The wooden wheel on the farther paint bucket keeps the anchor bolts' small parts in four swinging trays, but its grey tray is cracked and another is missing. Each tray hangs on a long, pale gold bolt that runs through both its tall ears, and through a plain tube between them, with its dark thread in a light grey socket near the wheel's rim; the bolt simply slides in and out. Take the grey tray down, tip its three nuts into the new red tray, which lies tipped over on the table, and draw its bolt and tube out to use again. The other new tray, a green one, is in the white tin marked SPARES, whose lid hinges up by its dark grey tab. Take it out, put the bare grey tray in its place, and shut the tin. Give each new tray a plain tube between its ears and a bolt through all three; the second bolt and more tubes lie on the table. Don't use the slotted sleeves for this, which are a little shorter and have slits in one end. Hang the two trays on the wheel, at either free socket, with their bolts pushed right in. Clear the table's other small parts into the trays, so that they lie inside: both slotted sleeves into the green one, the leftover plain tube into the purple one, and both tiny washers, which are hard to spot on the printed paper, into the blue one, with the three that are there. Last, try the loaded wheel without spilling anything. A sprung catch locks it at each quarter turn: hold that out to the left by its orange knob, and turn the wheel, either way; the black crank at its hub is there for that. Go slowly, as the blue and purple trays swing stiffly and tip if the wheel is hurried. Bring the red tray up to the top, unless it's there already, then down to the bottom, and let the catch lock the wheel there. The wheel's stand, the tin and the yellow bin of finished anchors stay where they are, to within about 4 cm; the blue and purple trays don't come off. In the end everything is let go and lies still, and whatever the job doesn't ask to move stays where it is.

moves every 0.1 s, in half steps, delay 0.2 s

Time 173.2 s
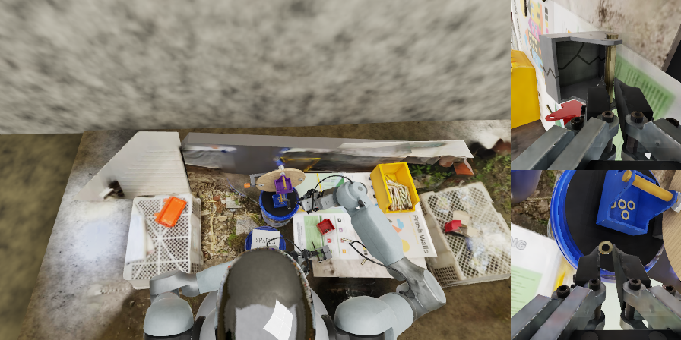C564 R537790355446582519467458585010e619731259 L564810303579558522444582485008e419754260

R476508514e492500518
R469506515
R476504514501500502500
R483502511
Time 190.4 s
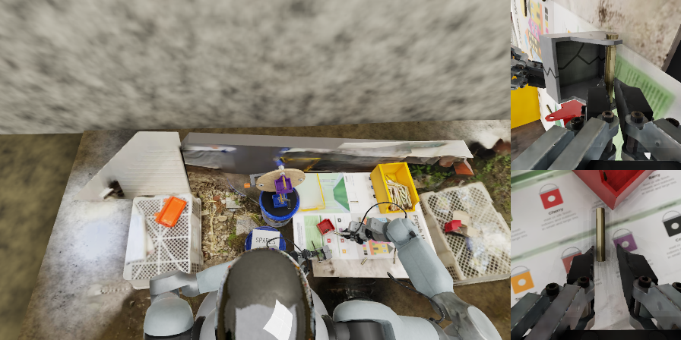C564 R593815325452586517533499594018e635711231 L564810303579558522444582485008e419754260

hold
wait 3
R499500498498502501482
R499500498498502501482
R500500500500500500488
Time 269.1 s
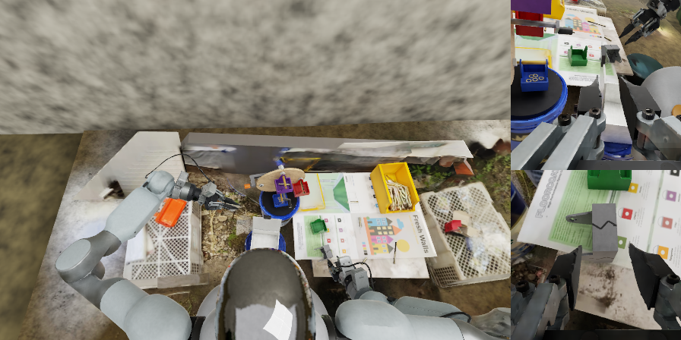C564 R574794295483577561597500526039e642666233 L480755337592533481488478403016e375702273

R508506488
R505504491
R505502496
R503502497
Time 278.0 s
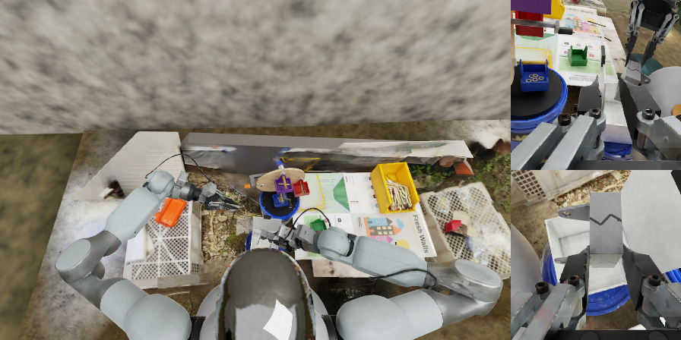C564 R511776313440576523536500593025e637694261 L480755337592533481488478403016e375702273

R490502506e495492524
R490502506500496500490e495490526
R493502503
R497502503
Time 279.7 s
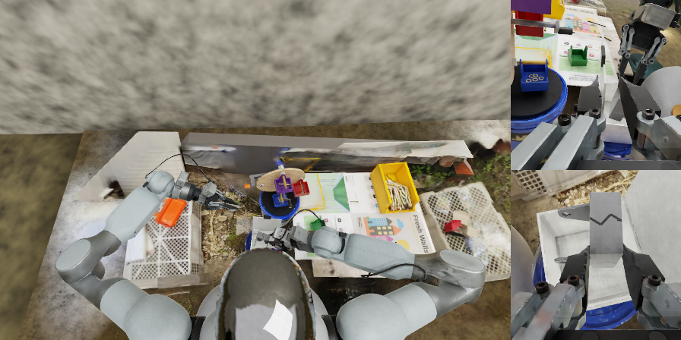C564 R508788314439576521533500595025e634699268 L480755337592533481488478403016e375702273

R502530499
R500524500
R500520500
R500518500e496498512
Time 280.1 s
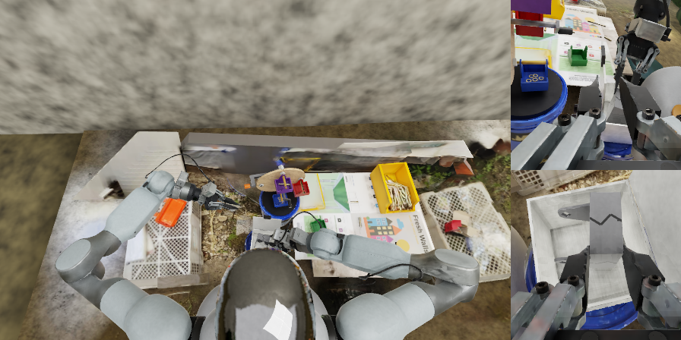C564 R508793314439576521533500594025e633701269 L480755337592533481488478403016e375702273

R502510499e498494512
R500508500
R501508502
R501512502
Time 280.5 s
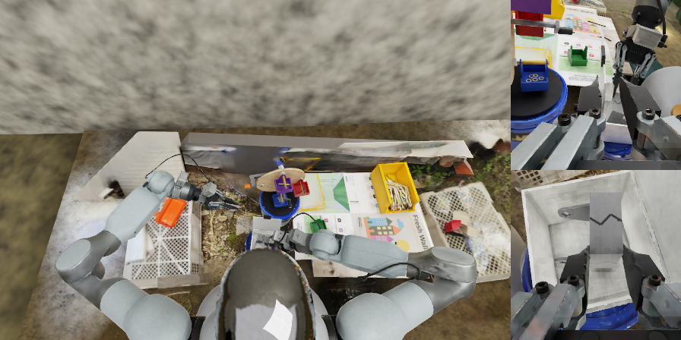C564 R508796314439576521533500595025e632701270 L480755337592533481488478403016e375702273

R500512500
R499510498
R499506498
hold
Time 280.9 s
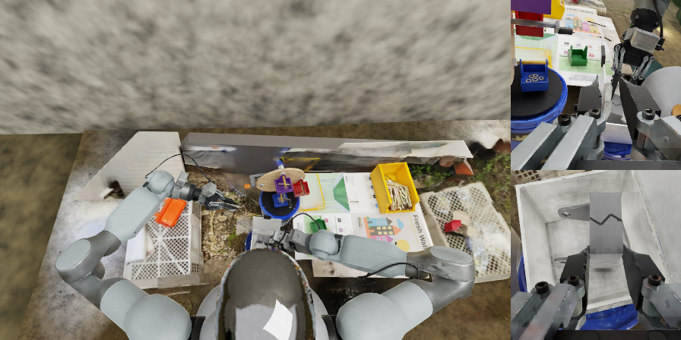C564 R508798314439576521533500594025e632702270 L480755337592533481488478403016e375702273

hold
hold
hold
R500500500500498500514
R500500500500498500513
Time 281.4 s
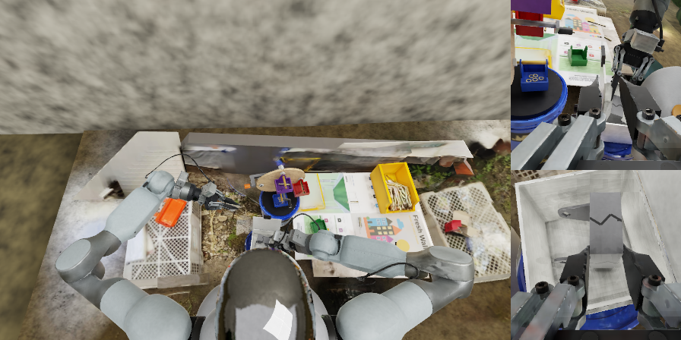C564 R508798314439576521533500594025e632702271 L480755337592533481488478403016e375702273

R501498502500500500511
hold
hold
hold
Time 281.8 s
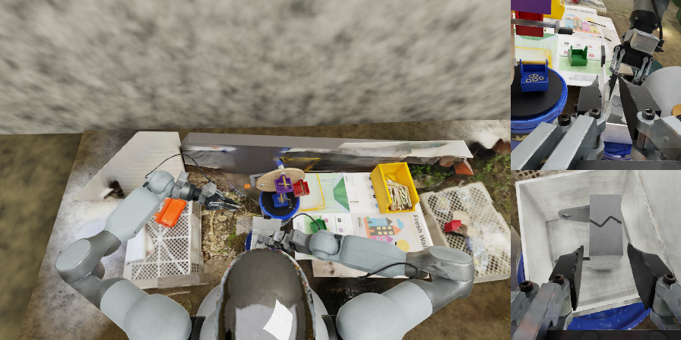C564 R508798314439576521532500595037e632701270 L480755337592533481488478403016e375702273

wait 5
R519476494
R540452488
R547452494501498497500
R542464502
R551478518499496492500
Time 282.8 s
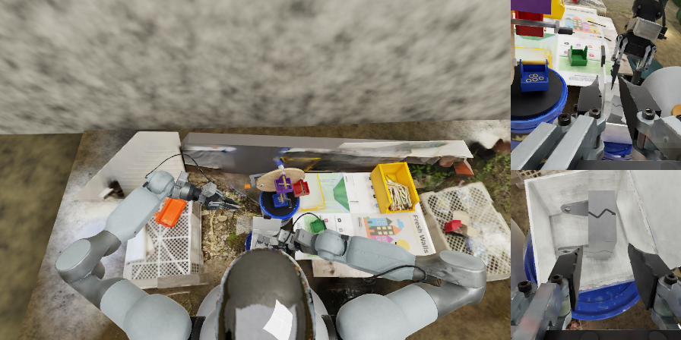C564 R514792312439577521532500595037e635696265 L480755337592533481488478403016e375702273

R562488531499494487500
R549492534503496490500
R552496533500498489500
R560498532497494488500
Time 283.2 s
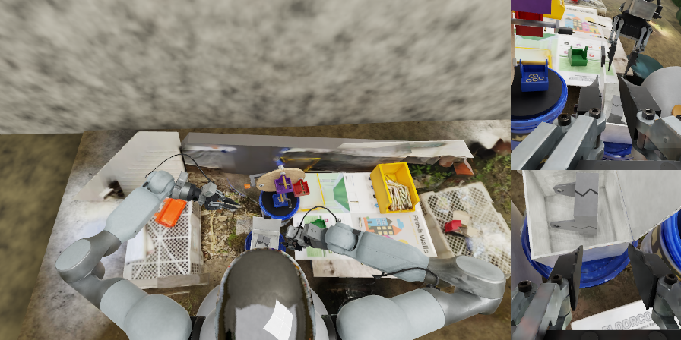C564 R523788315443580518529499596037e638690261 L480755337592533481488478403016e375702273

R570496545501494487500
R545498531501498491500
R544502528499498492500
R555508529497496488500
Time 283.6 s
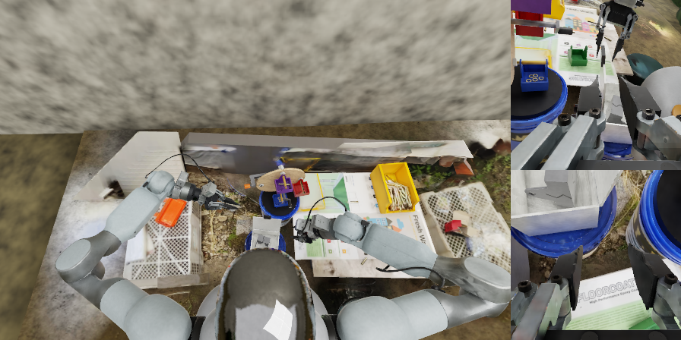C564 R535787322449584516525497597037e639686260 L480755337592533481488478403016e375702273

R571510542500496485500
R546506527501498491500
R543510526499498492500
R554516527498494490500
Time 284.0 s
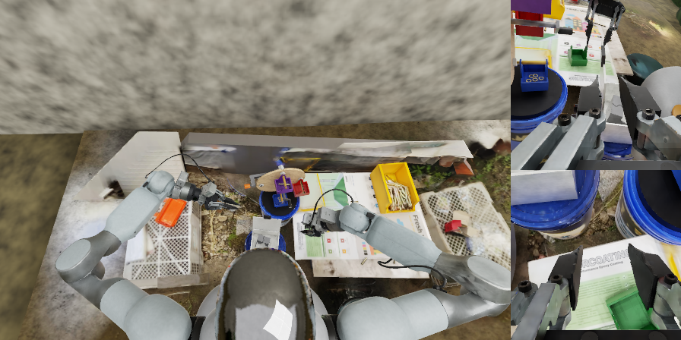C564 R545788327455588514522496597037e639685260 L480755337592533481488478403016e375702273

R568518539499494487500
R544514523499498492500
R542514524499498492500
R552518526495494489500
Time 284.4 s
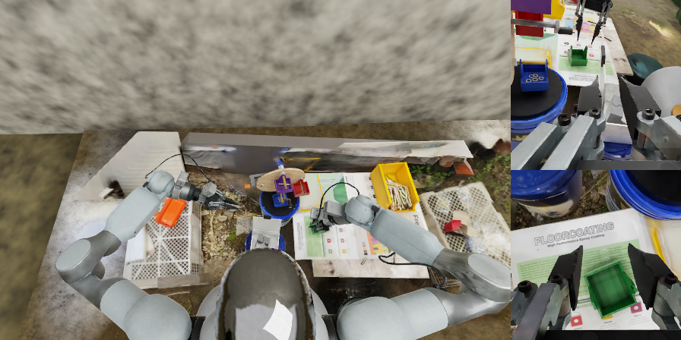C564 R555791333460591511519496598037e638685262 L480755337592533481488478403016e375702273

R567522537497494486500
R543514526499498492500e497510508
R543514521499498492500e496510506
R554518526498494490500
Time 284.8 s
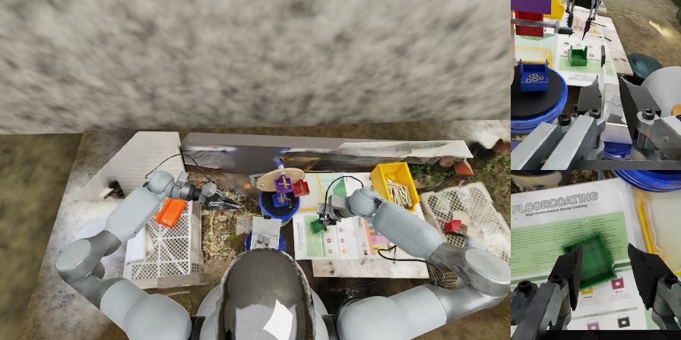C564 R563793337466594508515497599037e638685265 L480755337592533481488478403016e375702273

R567522537499494487500
R542514524499498492500
R542514519498498490500
R554518526497494488500
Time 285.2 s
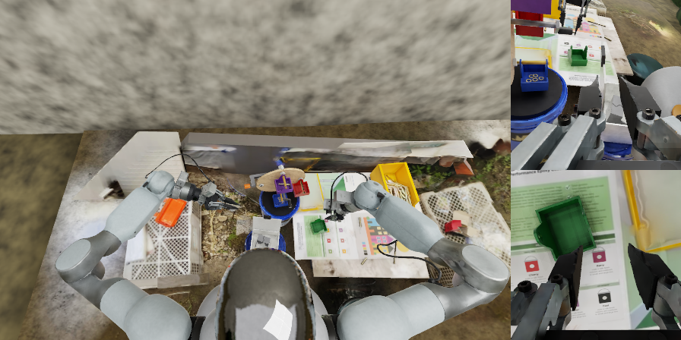C564 R574796343472596507512496599037e636686267 L480755337592533481488478403016e375702273

R566522536497494488500
R544514523499498492500
R545514520498498490500
R556518525497494488500
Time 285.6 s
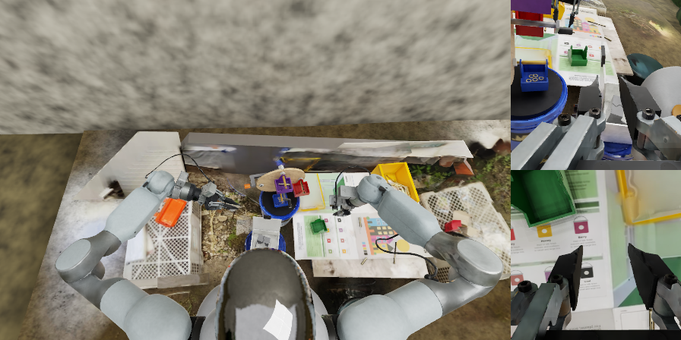C564 R584799348479598505508497600037e635687271 L480755337592533481488478403016e375702273

R568522535497494486500e488518522
R545514520499498492500e492518512
R540514523500500494500
R554518526498496490500
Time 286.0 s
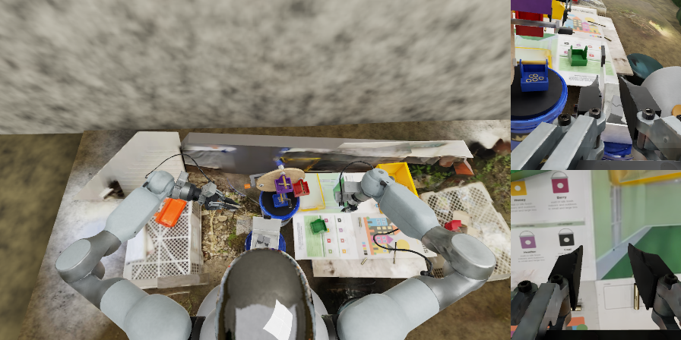C564 R593802353486599503504497600037e633689275 L480755337592533481488478403016e375702273

R564520530497496486500
R545514520496498491500
R535512516497498493500
R537512515499496492500
